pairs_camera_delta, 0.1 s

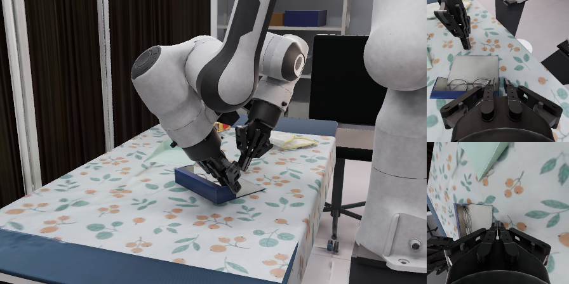R 75 52 1168, -40 92 -5, 68 33 66, 1. L 33 86 995, 45 68 57, 62 22 -75, 24. Camera 406, 0 -96 -28

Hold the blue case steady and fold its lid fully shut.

R: position x=-2 y=+0 z=+0 rotation rx=+0.1 ry=+0.1 rz=+0.0 grip=-1 | L: grip=+1
